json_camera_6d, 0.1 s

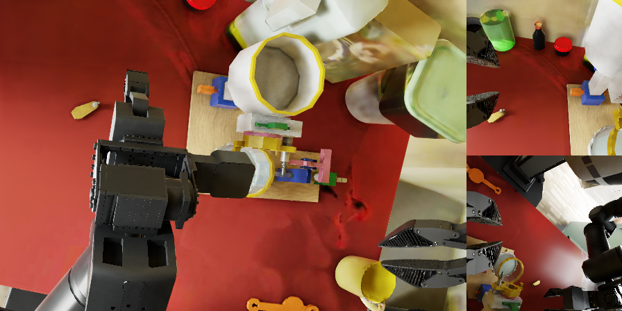R 200 126 655, -88 9 46, -20 -96 -20, 23. L -142 -85 704, -20 -49 85, -25 86 44, 35. Camera 868, 37 -1 -93
{"right": {"position": [0.200, 0.126, 0.655], "rotation": [-0.425, 0.266, -0.865, -0.203, -0.959, -0.196], "gripper": 0.023}, "left": {"position": [-0.142, -0.085, 0.704], "rotation": [0.947, 0.124, 0.296, -0.251, 0.861, 0.442], "gripper": 0.035}}

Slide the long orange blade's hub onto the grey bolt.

{"right": {"position": [0.186, 0.139, 0.683], "rotation": [-0.417, 0.411, -0.811, -0.356, -0.894, -0.271], "gripper": 0.023}, "left": {"position": [-0.142, -0.085, 0.704], "rotation": [0.947, 0.123, 0.296, -0.250, 0.861, 0.443], "gripper": 0.035}}
